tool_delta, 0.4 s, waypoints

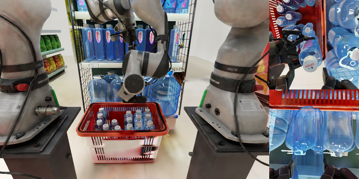R 0 300 788, 0 37 93, -100 4 -2, 57. L 4 163 781, 21 98 -1, 6 -1 100, 61. Camera 735, 0 39 92, 100 -1 0

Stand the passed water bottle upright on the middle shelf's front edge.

R492500498500498501460 L502500505501501500498
